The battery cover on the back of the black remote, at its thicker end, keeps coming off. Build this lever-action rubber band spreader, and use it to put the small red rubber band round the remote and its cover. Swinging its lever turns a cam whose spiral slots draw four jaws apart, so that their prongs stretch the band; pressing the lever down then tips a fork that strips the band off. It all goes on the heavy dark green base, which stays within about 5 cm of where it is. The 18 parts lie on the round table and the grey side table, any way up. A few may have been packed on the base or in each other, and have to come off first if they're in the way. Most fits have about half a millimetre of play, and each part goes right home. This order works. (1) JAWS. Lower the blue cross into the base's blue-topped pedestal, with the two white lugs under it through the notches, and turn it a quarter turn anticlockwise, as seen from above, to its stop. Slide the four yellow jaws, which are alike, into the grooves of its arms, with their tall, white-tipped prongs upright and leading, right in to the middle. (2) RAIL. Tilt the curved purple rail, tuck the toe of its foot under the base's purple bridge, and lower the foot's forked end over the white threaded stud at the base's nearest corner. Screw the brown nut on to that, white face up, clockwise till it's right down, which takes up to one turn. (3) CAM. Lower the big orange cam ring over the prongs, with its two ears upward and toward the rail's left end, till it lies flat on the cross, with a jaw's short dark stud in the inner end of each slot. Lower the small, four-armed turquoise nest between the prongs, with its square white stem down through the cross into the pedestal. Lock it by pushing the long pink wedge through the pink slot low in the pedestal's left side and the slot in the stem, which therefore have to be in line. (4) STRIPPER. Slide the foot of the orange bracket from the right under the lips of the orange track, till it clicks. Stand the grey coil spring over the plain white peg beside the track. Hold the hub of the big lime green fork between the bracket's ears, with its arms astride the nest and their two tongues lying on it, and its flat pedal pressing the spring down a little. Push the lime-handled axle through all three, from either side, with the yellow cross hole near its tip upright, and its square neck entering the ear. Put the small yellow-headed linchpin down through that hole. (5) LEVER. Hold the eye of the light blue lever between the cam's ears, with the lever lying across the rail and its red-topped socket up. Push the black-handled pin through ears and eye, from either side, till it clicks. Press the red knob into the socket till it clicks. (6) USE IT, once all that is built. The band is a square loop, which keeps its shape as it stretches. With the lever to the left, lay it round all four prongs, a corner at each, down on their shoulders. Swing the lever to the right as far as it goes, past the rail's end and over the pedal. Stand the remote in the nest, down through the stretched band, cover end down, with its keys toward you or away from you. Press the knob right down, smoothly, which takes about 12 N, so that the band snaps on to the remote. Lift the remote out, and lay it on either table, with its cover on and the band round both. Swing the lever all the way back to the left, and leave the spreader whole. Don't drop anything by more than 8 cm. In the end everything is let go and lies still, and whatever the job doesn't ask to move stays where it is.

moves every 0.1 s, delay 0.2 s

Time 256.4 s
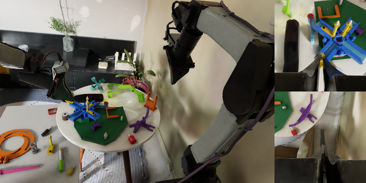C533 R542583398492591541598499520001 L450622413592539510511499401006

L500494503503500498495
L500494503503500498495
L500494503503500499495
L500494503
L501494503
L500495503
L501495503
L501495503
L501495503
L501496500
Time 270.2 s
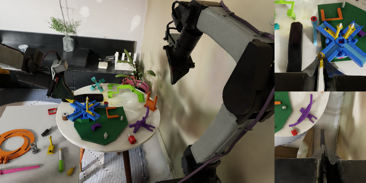C533 R542583398492591541598499520001 L450620415592536514514503401006

L498500503
L498500503
L497500503
L497500503
L498500503
L498501503
L499502503
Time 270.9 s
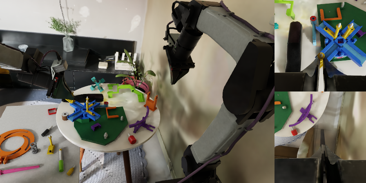C533 R542583398492591541598499520001 L450620414592536513514502401006

L499502502
L500503501
L500503500
L500504500
L500504500
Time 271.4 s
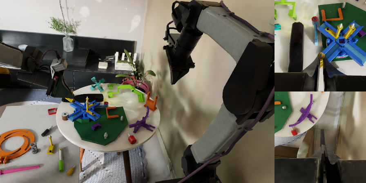C533 R542583398492591541598499520001 L449620415592536514514503401006

L500504500
L500504500
L500504500
L500504500
L500503500
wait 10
L500502500
L500504499
L500506499
L500508499
L500508499
L500507499
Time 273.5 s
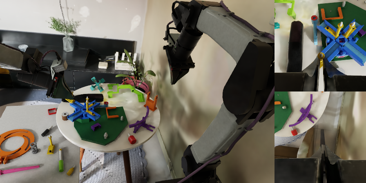C533 R542583398492591541598499520001 L449621415592536513514502401006

L500505499
L500504499
L500504499
L500504499
L500504499
L500504498
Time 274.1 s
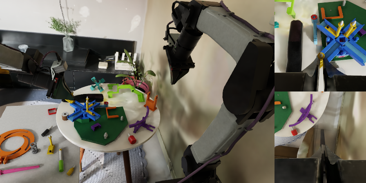C533 R542583398492591541598499520001 L449622415592536513514502401006

L500503498
L500502499
hold
hold
hold
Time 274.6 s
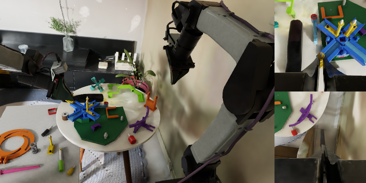C533 R542583398492591541598499520001 L449622415592536513514502401006

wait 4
L500502499
L499503499
L499504499
L499503499
L499503499
L500503499
L499503499
L499503499
L500503499
L500503499
L499503499
L499503499
L500503499
L500503499
L500503499
L501503498
L502503497
L504502496
L505502495
